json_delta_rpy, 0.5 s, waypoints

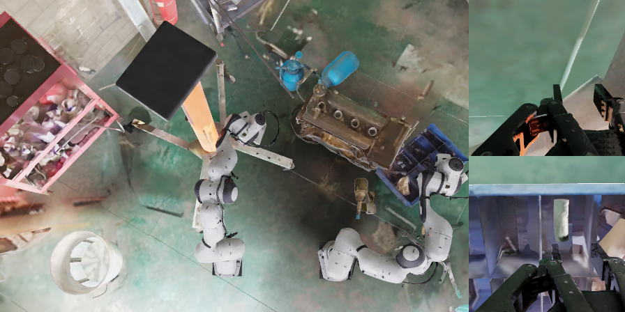R 411 -804 178, -1 0 -100, -65 76 1, 37. L 678 263 82, 0 46 -89, -95 27 14, 39. Camera 1 7 2567, 21 10 -97, 2 -99 -10

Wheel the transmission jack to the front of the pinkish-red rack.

{"right": {"position": {"x": -0.1, "y": 0.0, "z": 0.0}, "rotation": {"roll": 0.1, "pitch": 0.0, "yaw": -0.1}}, "left": {"position": {"x": -34.9, "y": 10.9, "z": -1.6}, "rotation": {"roll": 0.4, "pitch": 0.9, "yaw": -0.6}, "grip": 0.46}}
